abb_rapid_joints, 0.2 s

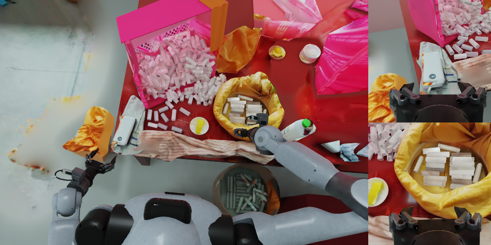R joints -109 -26 54 118 132 -24 29, 455 -293 144, 40 7 -91, 9 -100 -4, 86. L joints 121 -71 -72 -136 -26 30 29, 293 341 145, 78 -20 -60, -26 -97 -2, 90. Camera 59 -27 1273, 34 2 -94, 8 -100 1
T_ROB_R: MoveAbsJ [-109.0,-25.6,54.4,117.6,132.5,-24.3,29.3], vmax, fine, tool0;
T_ROB_R: g_MoveTo 85.5;
T_ROB_L: MoveAbsJ [121.3,-70.9,-72.0,-136.1,-25.6,29.8,28.9], vmax, fine, tool0;
T_ROB_L: g_MoveTo 89.8;

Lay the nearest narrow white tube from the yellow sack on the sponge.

T_ROB_R: MoveAbsJ [-114.2,-37.1,59.6,106.9,143.0,-28.3,28.4], vmax, fine, tool0;
T_ROB_R: g_MoveTo 84.8;
